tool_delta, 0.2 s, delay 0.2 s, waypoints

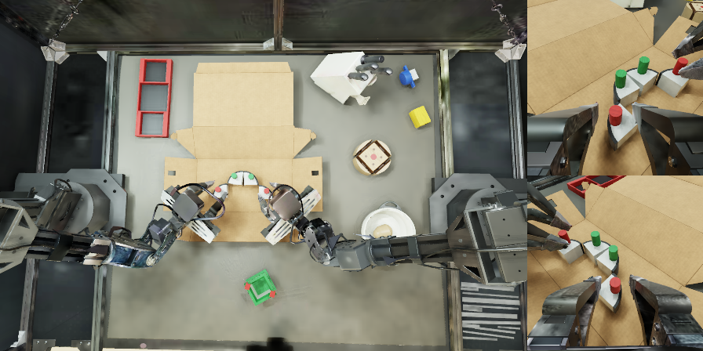R -17 808 45, -59 53 61, 72 1 69, 32. L -135 810 51, 57 53 63, 74 -2 -67, 32. Camera 860, -3 99 10, 100 3 0

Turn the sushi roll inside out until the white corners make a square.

R500499500501500499468 L500500500501500500468
